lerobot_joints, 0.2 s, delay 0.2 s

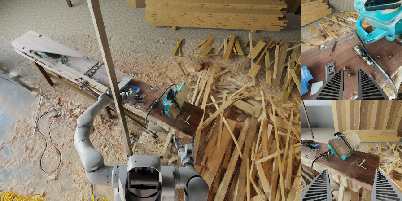R joints -128 4 7 -163 5 -18 5, 332 -262 152, 92 -2 -39, -2 -100 0, 119. L joints -21 37 93 -56 -58 10 -41, 697 52 48, 33 -68 -66, -90 -43 -1, 38. Camera -161 -19 1346, 55 0 -83, 2 -100 2
{"right_j1.pos": -128.2, "right_j2.pos": 3.9, "right_j3.pos": 7.4, "right_j4.pos": -162.9, "right_j5.pos": 4.5, "right_j6.pos": -17.5, "right_j7.pos": 5.4, "right_grip.pos": 99, "left_j1.pos": -21.1, "left_j2.pos": 37.3, "left_j3.pos": 93.5, "left_j4.pos": -56.0, "left_j5.pos": -57.9, "left_j6.pos": 9.7, "left_j7.pos": -41.2, "left_grip.pos": 31}

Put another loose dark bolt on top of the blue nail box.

{"right_j1.pos": -128.2, "right_j2.pos": 3.9, "right_j3.pos": 7.4, "right_j4.pos": -162.9, "right_j5.pos": 4.5, "right_j6.pos": -17.5, "right_j7.pos": 5.4, "right_grip.pos": 99, "left_j1.pos": -21.1, "left_j2.pos": 37.5, "left_j3.pos": 93.5, "left_j4.pos": -56.5, "left_j5.pos": -57.9, "left_j6.pos": 9.7, "left_j7.pos": -41.1, "left_grip.pos": 32}
